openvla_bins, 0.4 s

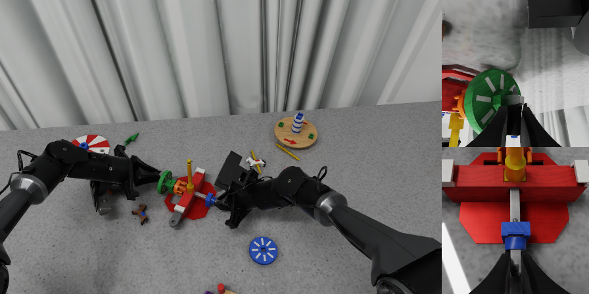R 2 128 724, -62 30 72, 37 -70 61, 8. L -161 68 744, 69 19 70, -39 -71 58, 10. Camera 654, 0 -66 -75

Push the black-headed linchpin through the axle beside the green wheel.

127 128 128 128 128 128 87 129 124 124 131 130 127 52
